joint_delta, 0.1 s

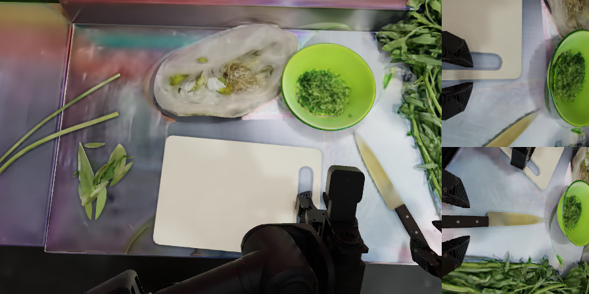R joints 53 -43 -10 -130 -28 29 7, 260 -288 53, 58 29 -76, 46 -89 0, 42. L joints -16 7 -67 -94 67 23 76, 322 -107 17, 55 -4 -84, -7 -100 1, 23. Camera 172 71 890, 27 1 -96, 3 -100 0

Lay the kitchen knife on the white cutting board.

R500500500500500500500499 L500500500500500500500507
